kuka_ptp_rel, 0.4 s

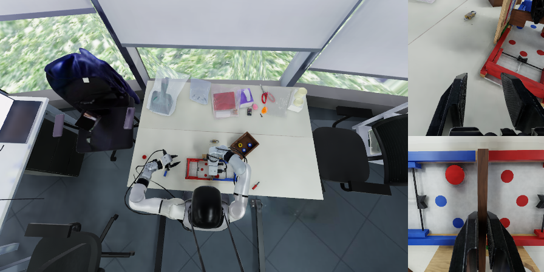R joints -107 -30 111 26 25 -46 71, 231 -32 62, -32 -1 -95, 0 100 -1, 8. L joints -30 96 -55 0 -70 -19 -46, 265 183 93, 41 -79 -46, -88 -47 2, 37. Camera 70 26 1122, 32 0 -95, 5 -100 1

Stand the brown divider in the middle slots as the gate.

R: PTP_REL {A1 -0.10, A2 -0.01, A3 0.19, A4 -0.02, A5 0.11, A6 -0.09, A7 -0.12}
R: GRIP(0.0)
L: PTP_REL {A1 0.07, A2 -0.04, A3 -0.03, A4 -0.03, A5 0.02, A6 -0.05, A7 -0.01}
L: GRIP(36.3)
